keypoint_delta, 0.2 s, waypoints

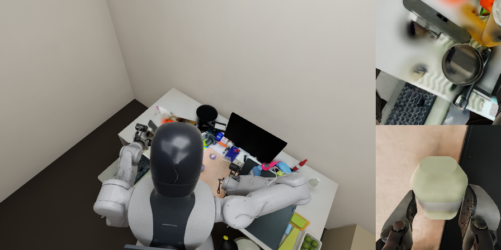R 310 1260 413, 17 90 40, 89 3 -46, 49. L -232 1101 653, 19 58 79, 97 2 -25, 121. Camera 1332, 2 82 57, 100 -3 0

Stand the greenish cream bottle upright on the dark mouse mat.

R515506476552483509477481547
